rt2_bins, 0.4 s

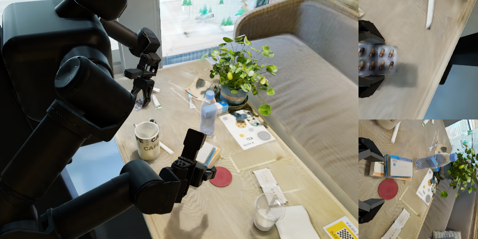R 254 -224 176, 62 49 -62, 62 -78 0, 70. L 217 324 13, -41 -22 -89, -49 87 1, 61. Camera -25 -693 899, 29 66 -70, 91 -40 0

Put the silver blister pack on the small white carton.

0 128 128 128 128 128 128 87 128 128 127 128 128 128 137
